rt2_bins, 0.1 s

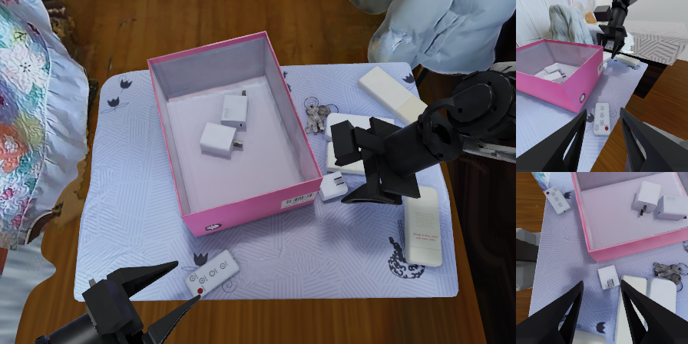R 492 -179 68, 5 54 -84, 99 -12 -1, 57. L 380 72 90, 43 -83 -35, -89 -46 0, 50. Base. Camera 320 -25 551, 39 -5 -92, -16 -99 -1

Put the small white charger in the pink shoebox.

0 128 127 126 127 128 137 94 128 128 128 128 128 128 108 128 128 128
